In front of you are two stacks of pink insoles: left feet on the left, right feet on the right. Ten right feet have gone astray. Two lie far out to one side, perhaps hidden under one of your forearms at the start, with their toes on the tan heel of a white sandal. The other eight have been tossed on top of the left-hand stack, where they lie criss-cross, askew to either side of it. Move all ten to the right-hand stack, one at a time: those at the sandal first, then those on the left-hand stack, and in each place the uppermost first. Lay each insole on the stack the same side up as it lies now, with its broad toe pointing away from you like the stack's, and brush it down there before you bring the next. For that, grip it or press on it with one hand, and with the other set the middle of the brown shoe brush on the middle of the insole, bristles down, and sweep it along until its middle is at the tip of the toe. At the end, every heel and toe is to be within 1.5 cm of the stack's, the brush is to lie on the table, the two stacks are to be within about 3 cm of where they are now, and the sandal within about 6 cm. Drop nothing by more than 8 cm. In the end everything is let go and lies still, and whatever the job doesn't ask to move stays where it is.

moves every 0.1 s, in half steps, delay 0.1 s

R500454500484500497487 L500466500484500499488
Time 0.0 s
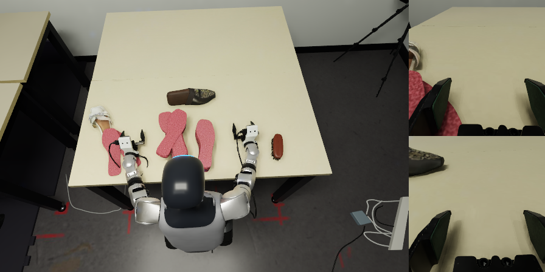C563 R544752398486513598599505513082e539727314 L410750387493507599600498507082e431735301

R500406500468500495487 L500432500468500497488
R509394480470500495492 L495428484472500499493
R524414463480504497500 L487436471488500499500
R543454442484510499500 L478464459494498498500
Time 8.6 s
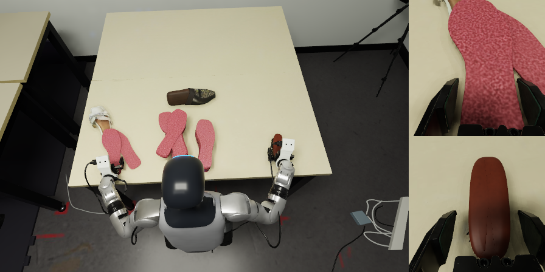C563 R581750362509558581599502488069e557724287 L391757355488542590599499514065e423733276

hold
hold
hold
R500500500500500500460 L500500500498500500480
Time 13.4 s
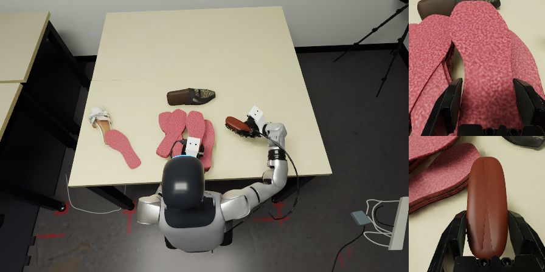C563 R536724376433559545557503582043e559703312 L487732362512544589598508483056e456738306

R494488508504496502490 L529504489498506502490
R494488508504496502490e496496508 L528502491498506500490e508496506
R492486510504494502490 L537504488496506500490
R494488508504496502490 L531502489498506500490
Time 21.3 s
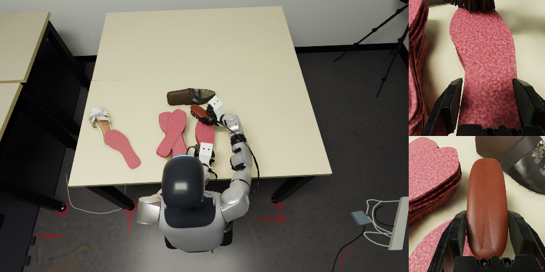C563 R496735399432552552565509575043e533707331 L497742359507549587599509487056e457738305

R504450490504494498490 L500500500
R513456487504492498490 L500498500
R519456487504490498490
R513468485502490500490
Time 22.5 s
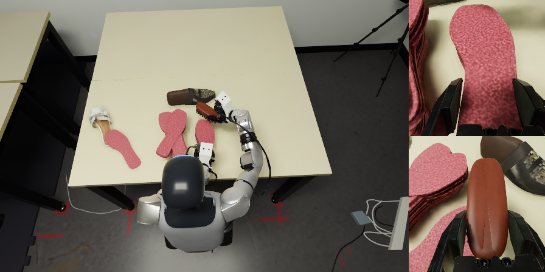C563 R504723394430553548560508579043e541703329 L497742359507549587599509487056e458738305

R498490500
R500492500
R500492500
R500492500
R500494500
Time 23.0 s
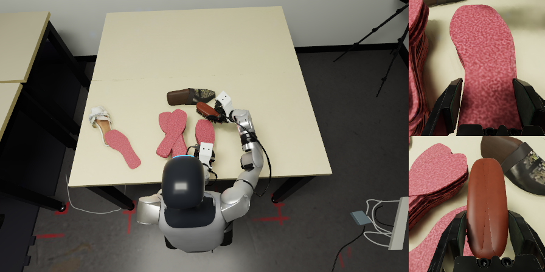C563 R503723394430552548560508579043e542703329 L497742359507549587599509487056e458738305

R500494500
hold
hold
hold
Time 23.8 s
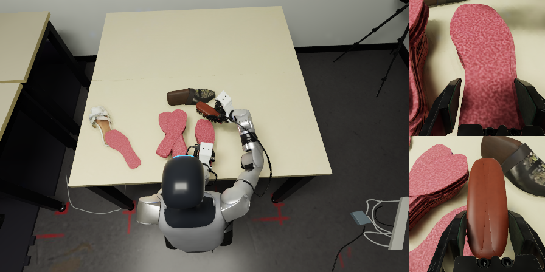C563 R504722394430552548560508580043e542702329 L497742359507549587599509488063e458738305

hold
hold
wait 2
R525502485500492498490 L500484508
R525502485500492498490e516498491 L500484508e501492514
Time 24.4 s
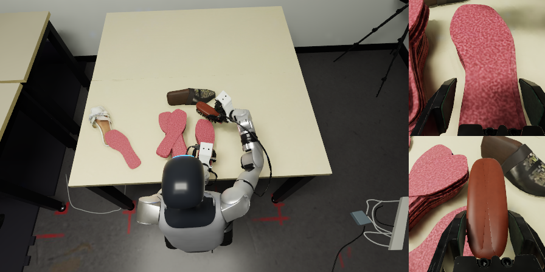C563 R504722393429552548559508580043e543702329 L497742359507549587599509488069e458738306

R545504476500490494490 L497472514
R541510472498488494490 L493474514
R560510467500488492490 L475462521506500498500
R556510462500486492490 L455456526514498499500
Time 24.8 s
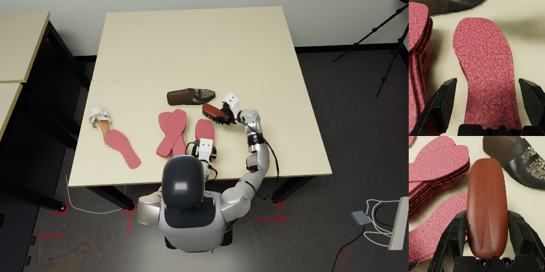C563 R513721389427553543554506584043e548701325 L496736362507548587599508487069e458736309

R562510461500486492490 L443446531520498497500
R562508463500486492490 L437458527516496497500e474504497
R564508463500486492490 L425478525510492496500e475510487
R568510463500488492490 L415490522506486498500
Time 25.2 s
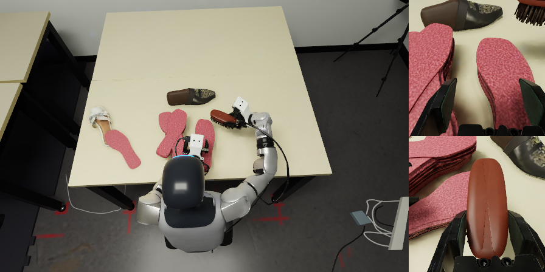C563 R522721383426556538548503588043e552700322 L487730366507541591599507489069e453735311

R545510476500492494490 L435492517506488500500
R525508489 L437492511504486500500
R508508496 L430496507502482500500
R506508496 L414496506502478500500e479508483
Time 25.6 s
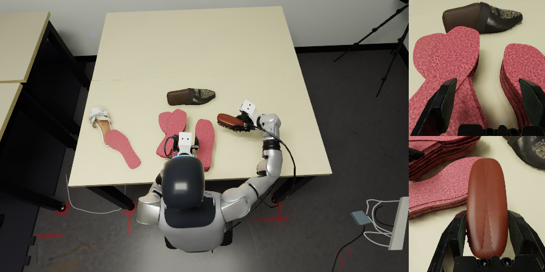C563 R528721380426557535543501590043e555699320 L476728369500538593600507497069e449737308

R506508498 L440498503502484500500e493508486
R506508498 L438496503502482500500
R506508498 L424498503504478500500
R506506498 L410500502502474500500
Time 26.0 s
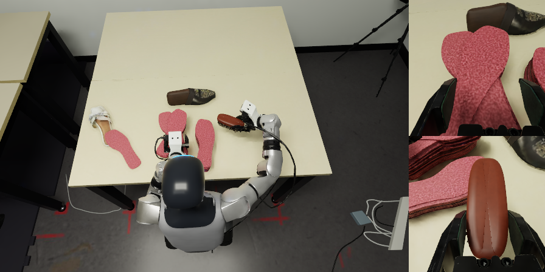C563 R528721379426558535543501590043e555699320 L464728369491537592600506508069e446738306

R504504500 L436498501502482500500
L438498501502482500500
Re502488498 L428504499502480500500
Re504486498 L412504496502474500500
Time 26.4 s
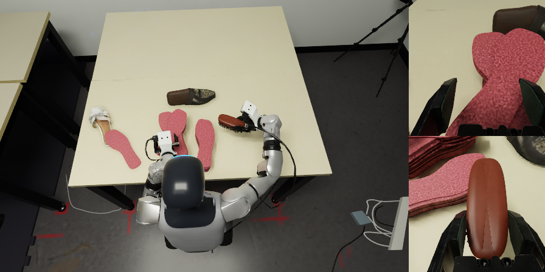C563 R529722379427558535544501590043e555699319 L451728369478536591598505521069e442738304

L438500497502482500500
R496500500 L436498499502482500500
L426502499502480500500
L408504496502474500500
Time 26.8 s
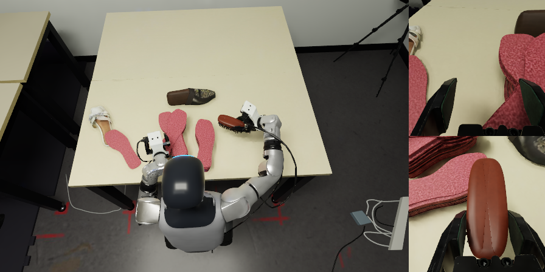C563 R529722379426558534543501590043e555698319 L442728369471535589595504530069e438738301

L432504497502480500500
L434514495500480500500
L428526493496480500500
L414532490494476500500
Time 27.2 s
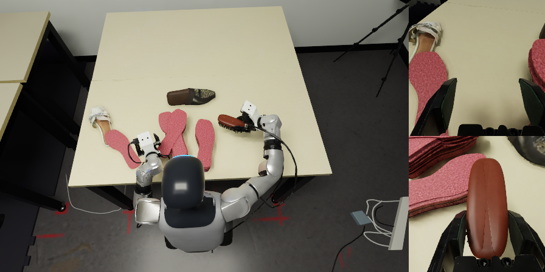C563 R529722379426558535543501590043e555698319 L430730368462536585592503540069e434738298

L414536490494478498500
L416542488494480496500
L420542488494480498500
L440526491496484500500
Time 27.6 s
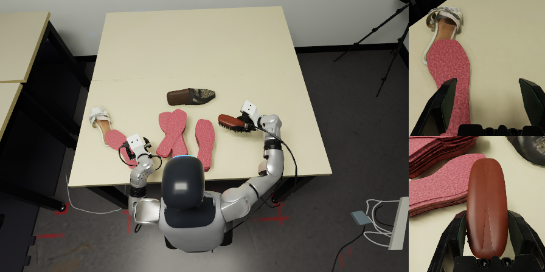C563 R529722379426558535543501590043e555698319 L418738366454541579587502550069e430738293

L450524492498488500500
L456526490496492500500
L458528490496492502500
L464520492498494502500
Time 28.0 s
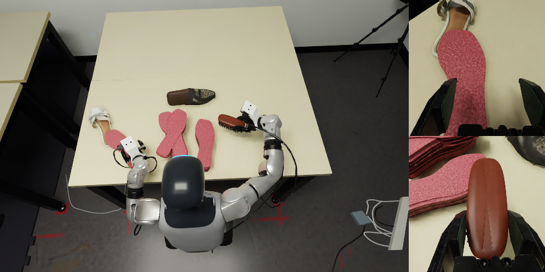C563 R529722379426558535543501590043e555698319 L411743365451544575584501554069e429737290

L468516493498494502500
L470512493498494502500
Re502488500 L472510493498494504500
Re502488498 L472510491498494504500
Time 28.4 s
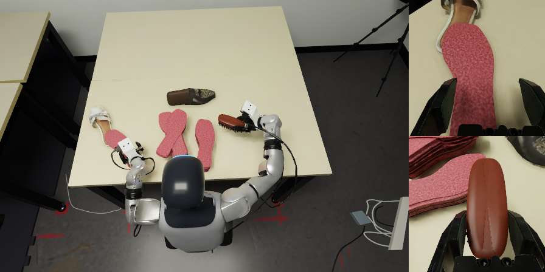C563 R529722379426558535544501590043e555697319 L408747364450545574583500556069e428737288

L474508491498496504500
R496506498 L474508493498496504500
L478504495498496504500
L482500495
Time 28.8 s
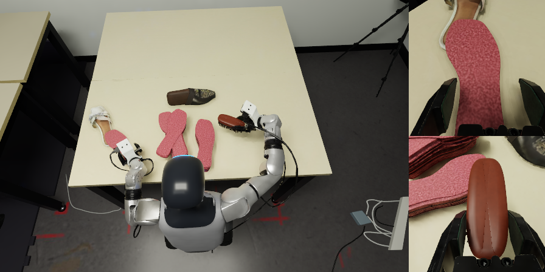C563 R529722379426558535543501590043e556696319 L407749364450546573583501556069e428737287

L484498495
L486496495
L486496495
L486496495
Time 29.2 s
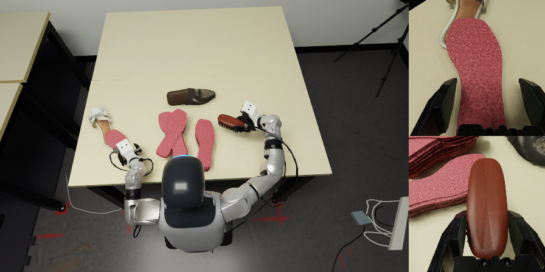C563 R529722379426558535544501590043e556696319 L406749364449546573582501557069e428737287

L490498496
L494500498
L496500498
hold
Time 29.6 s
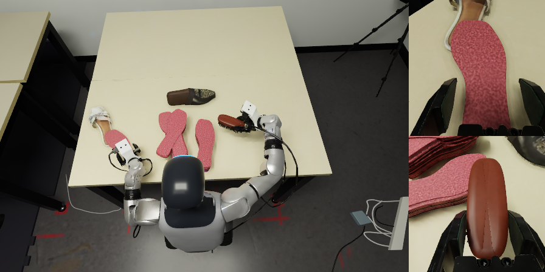C563 R529722379426558535544501590043e556696319 L405749363448546572582502558069e428737287

hold
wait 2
L500512500
L500522500
L502526500
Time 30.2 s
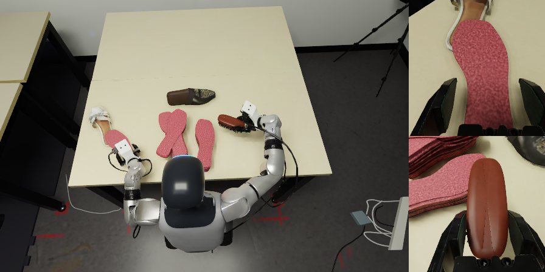C563 R529722379426558535544501590043e556696319 L404750363447545572581502558069e428737287

L506526500500502500500
L506522500
L506522500498502502500
L506520500
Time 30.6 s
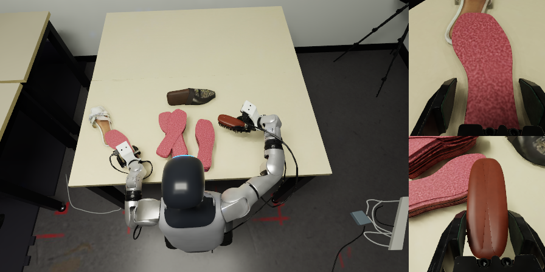C563 R529722379426558535544501590043e556696319 L404754363447545572581503558069e429738285

L506522500
L506518500
L506510500
L506506500
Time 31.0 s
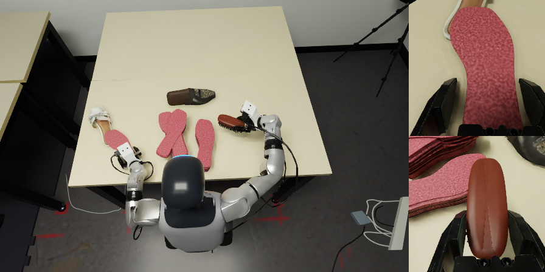C563 R529722379426558535544501590043e556696319 L404756362447545572581504558069e429738285

L506504500
L506504500
L506504500
L504504500
hold
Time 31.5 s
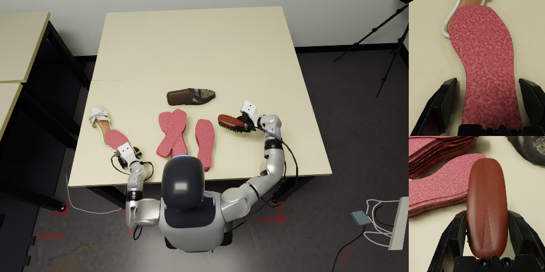C563 R529722379426558535544501590043e556696319 L404756362447545572582504558069e429738285

hold
hold
hold
L500500500500502500476
L500500500500502500476
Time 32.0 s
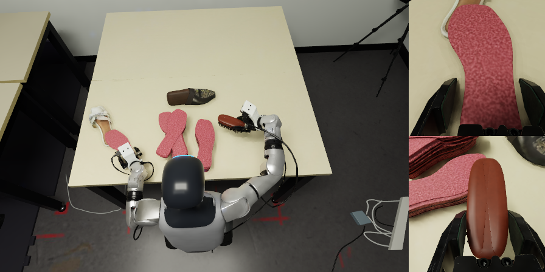C563 R529722379426558535544501590043e556696319 L404756362448545572582504557065e429738285

L500500500500500500485
L500500500500500500487
L500498500500500500487
L500498500500500500487
L500468500
L500438500
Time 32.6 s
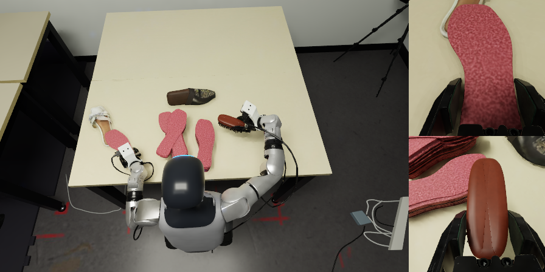C563 R529722379426558535544501590043e556696319 L404756362448546572582504557058e429738285

L500434502
L520438507506504500490
L538440512508508502490
L549430516510510504490
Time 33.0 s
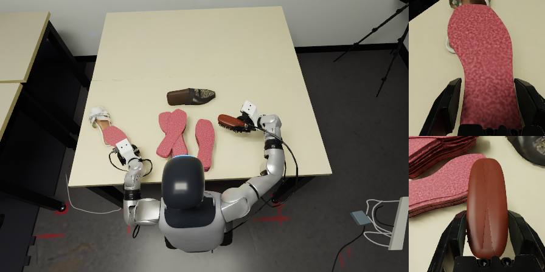C563 R529722379426558535544501590043e556696319 L406746363448544573583505556058e427737288

L557434517510512506490
L563440515510514506490
L565444513508516506490
L574452511506518504490
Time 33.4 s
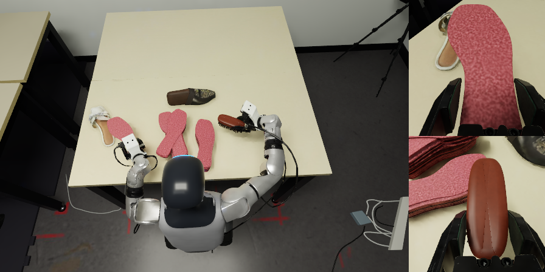C563 R529722379426558535544501590043e556696319 L415735366451538579586505551058e429737293

L582462510504522502490
L584472510504524502490
L588482508502526502490
L590492506498526502490
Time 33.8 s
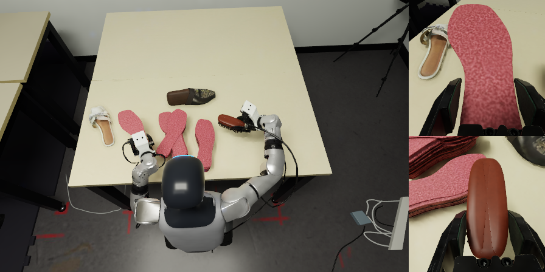C563 R529722379426558535544501590043e556696319 L427728368460534585591505541058e432737299

L594496506496528500490
L594498504496528502490
L596498504498530502490
L594498504498530502490
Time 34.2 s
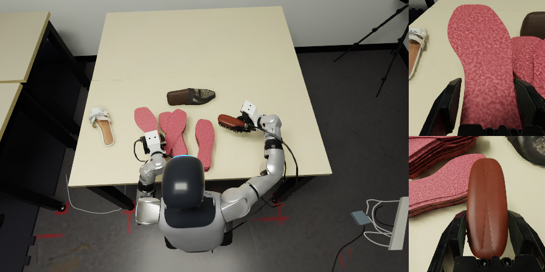C563 R529722379426558535544501590043e556696319 L442727369472535589596506527058e438737302

L594498502498528502490
L596502498496526500490
L596506496494526502490
R480504495500492504490 L594506494494526502490
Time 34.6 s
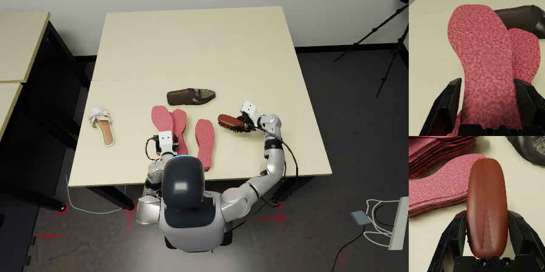C563 R529722379426558535544501590043e556696319 L457727369486536592599507513058e443738305

R460506488500484506490 L594506492494524502490
R447508484502478508490e494502506 L595506490494524502490
R443498479502474508490e494498508 L593508488494522504490
R443490479500474508490 L591510486494522504490
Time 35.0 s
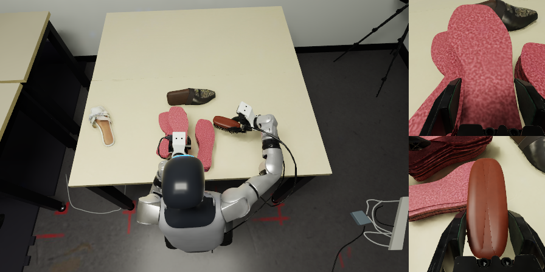C563 R522722377421555527534502594043e555696320 L474728367499540592600507498058e451737307

R443482481500476508490 L589510484494520504490
R461488486498484504490e492498508 L561506489496514502490e532496501
R480496491498492502490e496500504 L532502493500506502490e514496503
R474514489498490504490 L537510490496508504490
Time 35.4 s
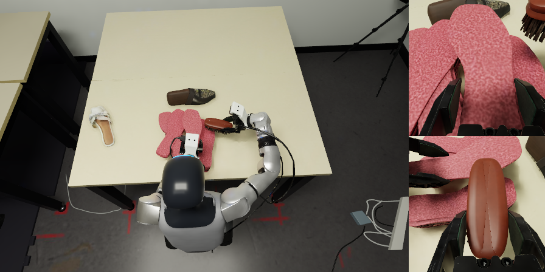C563 R515719375417553520524502597043e553696322 L484730366506543590599508490058e456737308

R476514491500490504490e494510506 L537510490496508502490e508496502
R482510493500492502490e496508504 L530504491498506500490e504496506
R482514493498492502490 L535506490496508500490
R482512495498494502490e494508506 L535506490496508500490e506496506
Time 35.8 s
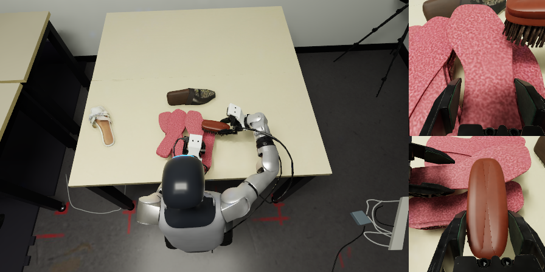C563 R512721374416552515519502598043e553697322 L487732365506545589599510489058e457736308

R476516493500490504490 L545512484494510500490
R486514493500494502490e494508504 L531506489496508500490e504496506
R480516493500492504490 L539508488496510500490
R482522489 L530512491496504500490
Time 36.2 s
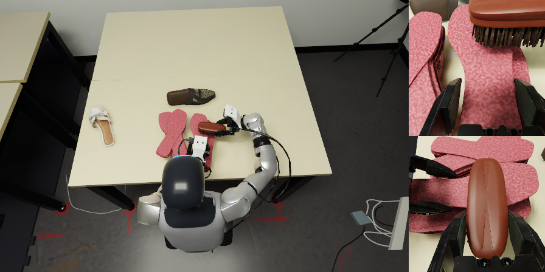C563 R508723373414550511514502599043e551699323 L492734363509548588598510485058e458736308

R484516491e500508500 L526510491e506498500
R486516489 L518510495500498498490
R486514489 L514512497
R485516487 L516512497500498500490
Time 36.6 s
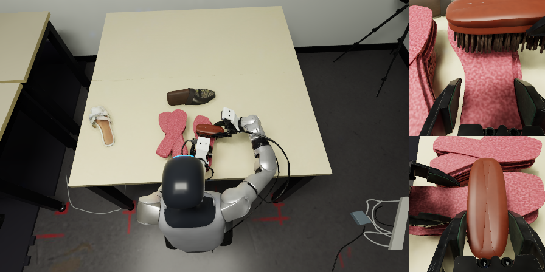C563 R506725372414550510513502599043e551700323 L494736362509549587598510485058e458736309

R490512492e502506496 L512508497e504498502
R492510494 L512508497498498498490
R492512494 L512508497
R490516492 L516508497500498498490
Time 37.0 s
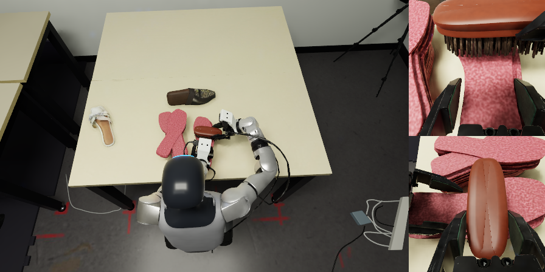C563 R504727371414550510513502599043e552700322 L495739362507550587599510486058e458736308

R492512494e500506498 L514504497e504498502
R492510494 L514506497
R494510494 L512504497
R496508494 L510500496
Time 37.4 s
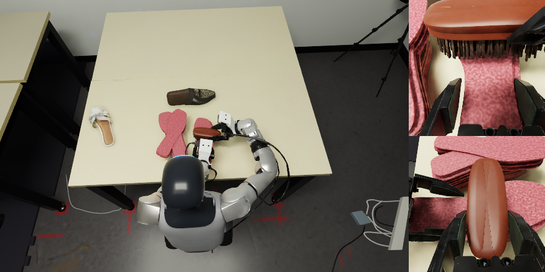C563 R502728370414550510513502599043e552701322 L496740361505550587599510488058e458736308

R498504496 L508496498
R498504498 L508496498
R500504498 L508496498
R500506498 L508496498
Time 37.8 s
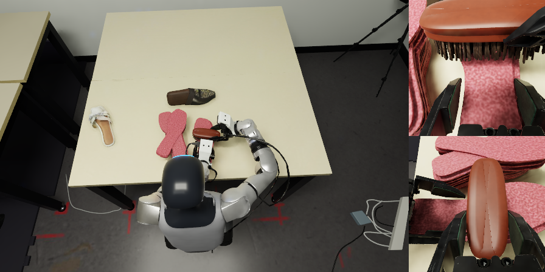C563 R502729369414550510513502599043e552701322 L496741361505550587599510488058e458736308

R500504498 L506496498
L504496500
hold
hold
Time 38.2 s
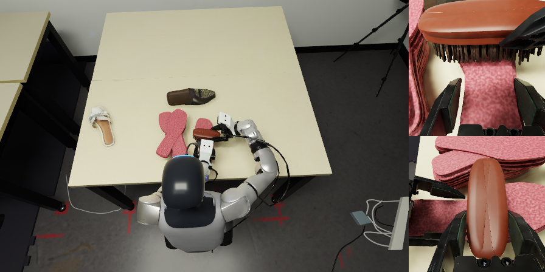C563 R502729369414550510513503599043e552702321 L497740361507550587599510487058e458736308

hold
hold
R498510500 L498504500
R496522498 L496510498
R498528500 L496510498
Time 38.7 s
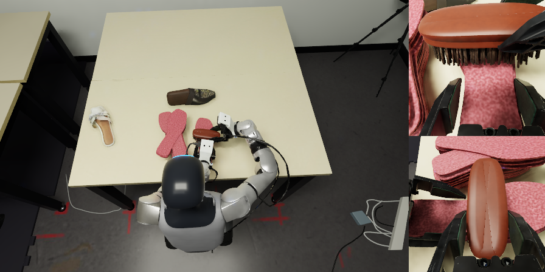C563 R502730369413549509513504599043e552702321 L497740361506549587599510487058e458736308

R500528500 L498510498e503506488
R500526502 L500506500e504504490
R500522502 L498504500
R499518514500510496490 L496504500
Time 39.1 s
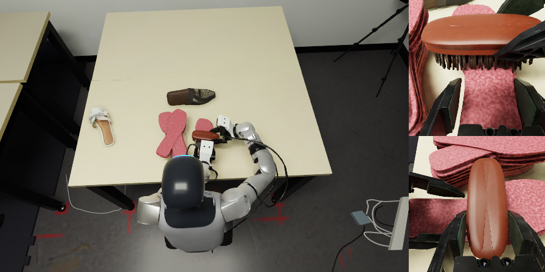C563 R501734369413548510513503599043e551704322 L497741361507549587599510487058e458737307

R499516526496520496490 L496502500
R496514552494532496490 L496502500
R493514572492542496490
R492514584492546496490
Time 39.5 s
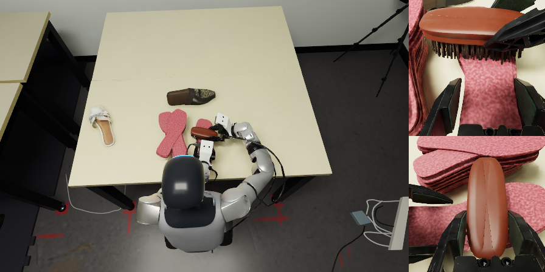C563 R499734375414548519524504597043e549705323 L497742361507549587599510487058e458737307

R494514586492546494490
R499514560494532494490
R501516558494532494490
R499512566494536494490
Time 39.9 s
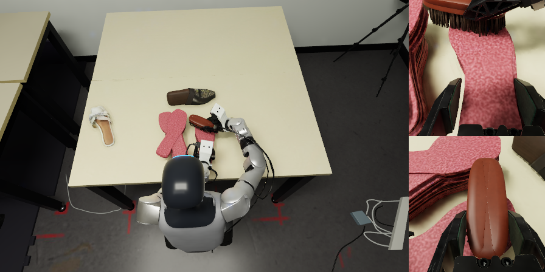C563 R496734387420548536544506589043e542705328 L497741361507549587599509487058e458737307

R499512570492540494490
R501512558494536494490
R509512532496522494490
R509512514498510494490
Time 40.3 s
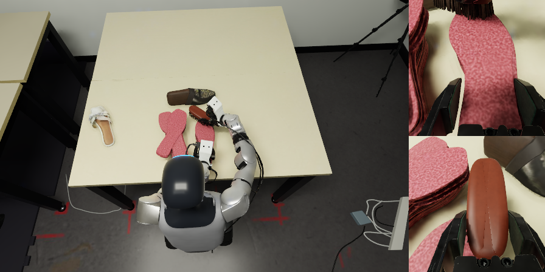C563 R494735398429550550561508579043e535704331 L497741361507549587599509487058e458737307

R510482502498504494490
R510460498498502494490
R504458496
R502454490502494500490
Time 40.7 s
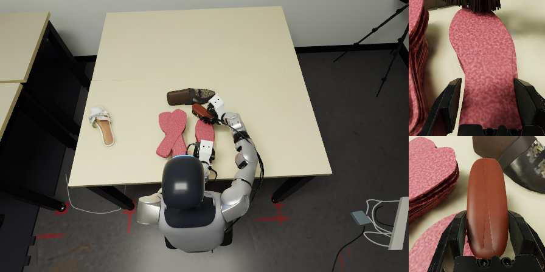C563 R497731399433553552565508575043e537702331 L497741361507549587599509487058e458737307

R513462487502492500490
R521464485504490500490 L500500500
R513472485502490500490
R513478487502492500490 L500498500
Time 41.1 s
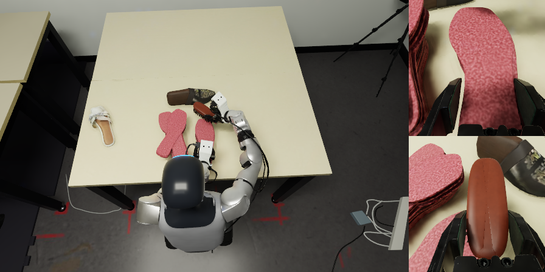C563 R500727397431552550563508578043e540699331 L497741361507549587599510487058e458737307

R511482488
R508484490
R508484492502496498490
R508484492502494498490
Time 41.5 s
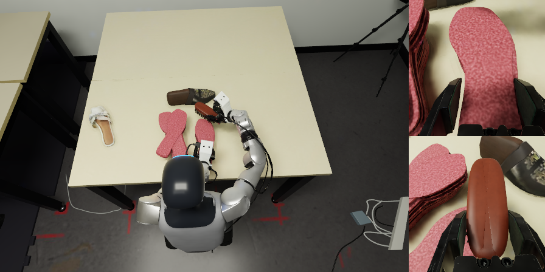C563 R502724395430552549561508579043e543698329 L497741361506549587599510487058e458737307

R510486494
R506488496
R502490500
R500492500
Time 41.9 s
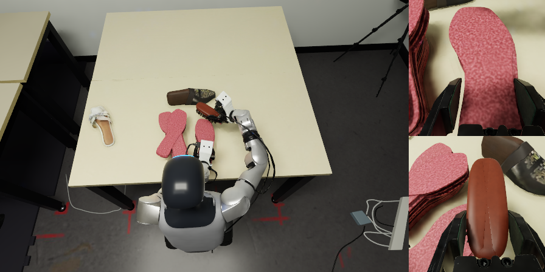C563 R503723394429552547559509580043e544698329 L497741361506549587599510487058e458737307

R500494502
R500492502
R500494502
R500496500
